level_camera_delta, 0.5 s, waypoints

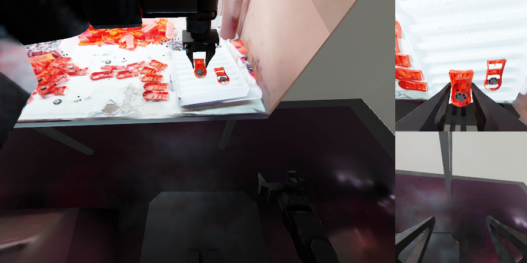R 285 520 105, 7 55 83, 99 -14 1, 99. L 5 276 424, -1 100 2, 100 1 7, 40. Base. Camera 353, -1 87 50, 100 1 0

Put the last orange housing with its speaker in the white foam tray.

R500500500500500500500 L513521503499491499480 B500500500
